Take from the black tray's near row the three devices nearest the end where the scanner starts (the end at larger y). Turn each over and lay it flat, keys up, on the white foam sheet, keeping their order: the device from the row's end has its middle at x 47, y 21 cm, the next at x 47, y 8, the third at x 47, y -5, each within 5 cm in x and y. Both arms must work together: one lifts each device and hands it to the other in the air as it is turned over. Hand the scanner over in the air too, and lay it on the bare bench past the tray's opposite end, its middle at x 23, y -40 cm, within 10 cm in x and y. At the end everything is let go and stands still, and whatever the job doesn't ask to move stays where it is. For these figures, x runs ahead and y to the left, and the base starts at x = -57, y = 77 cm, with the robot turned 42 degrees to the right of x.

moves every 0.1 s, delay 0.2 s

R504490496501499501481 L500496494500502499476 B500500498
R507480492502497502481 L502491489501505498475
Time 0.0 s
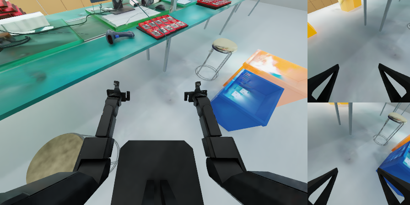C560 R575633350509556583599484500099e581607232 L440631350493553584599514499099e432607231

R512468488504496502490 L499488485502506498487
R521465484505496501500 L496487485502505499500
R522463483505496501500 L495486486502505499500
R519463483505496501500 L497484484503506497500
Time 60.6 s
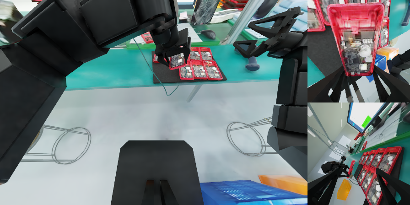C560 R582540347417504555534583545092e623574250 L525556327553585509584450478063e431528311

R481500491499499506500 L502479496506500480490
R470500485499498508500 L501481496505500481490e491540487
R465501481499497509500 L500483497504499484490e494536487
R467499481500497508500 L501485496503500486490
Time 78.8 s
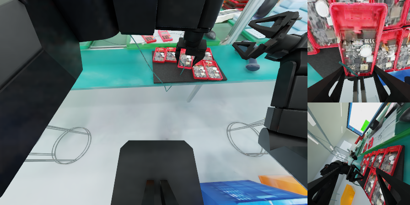C560 R582539347421500561530587539092e620579250 L536567341503600504597497478063e468502312

L492482525503498488490
L494479517503497484490
L497480505502500481490
L499482496501502481490
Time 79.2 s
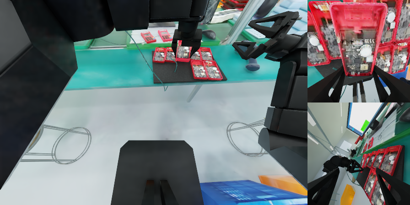C560 R582539347421500561530587539092e620579250 L534562351516598510597486479063e461503313

L500481493501502480490
L500479493502503480490
L500480491503503480490
L500480491503502480490
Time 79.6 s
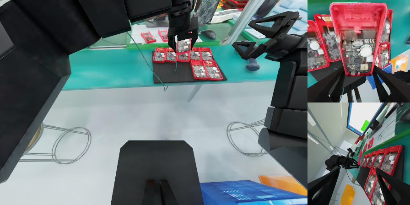C560 R582539347421500561530587539092e620579250 L534556351542590512589462476063e448511314

L502481486502502480490
L501481487503502480490e476542494
R490500498500499503500 L501481485504503480490e480545492
R479501496500498506500 L502481485503502479490
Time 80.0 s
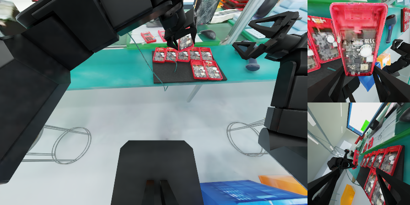C560 R582539347421500561530587539092e619579250 L535550348563576515576442473063e437524313

R467503493500498510500 L500482486503502482490
R457505493500497513500 L499482489503501484490
R457505492500496512500 L498485491503501487490
R459501492501496512500 L498485490503501486490
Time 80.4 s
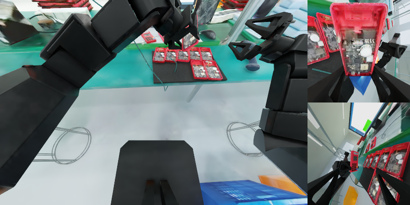C560 R574539345421492561521590539092e615583250 L537545343580557517560426469063e432539310

R458500492500496512500 L498483490503501485490e495532489
R461502492499496511500 L497486491502501487490e497529489
R464499492500496511500e465521504 L499486491502501487490
R469496494500496511500e464519505 L500484491503501487490
